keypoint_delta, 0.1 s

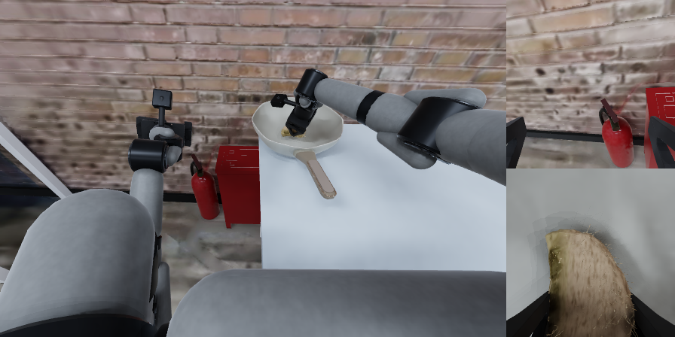R 156 431 621, -4 92 38, 51 -31 80, 51. L -247 355 519, -19 35 92, 97 21 12, 89. Base. Camera 478, 0 72 70, 100 0 0

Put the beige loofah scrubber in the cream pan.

R499508498486507476512494517 L500500500500500500500500500 B500500500
